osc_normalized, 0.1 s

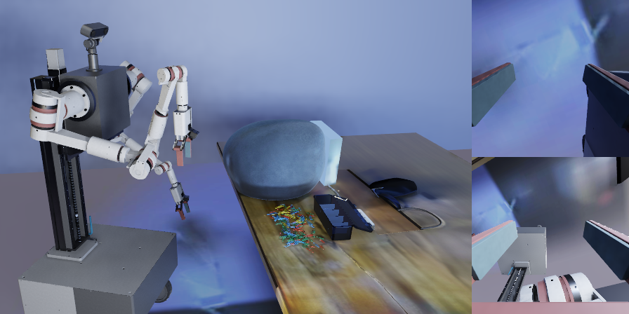R 557 -329 295, 0 0 -100, 0 -100 0, 78. L 284 431 -336, 30 0 -95, 1 -100 0, 78. Base. Camera 1077 -1787 873, -21 92 -34, 97 22 0

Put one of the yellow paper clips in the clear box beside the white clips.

[0.000, 0.000, 0.000, 0.000, 0.000, 0.000, -1.00, 0.000, 0.000, 0.000, 0.000, 0.000, 0.000, -1.00, 0.031, -0.006, 0.011]
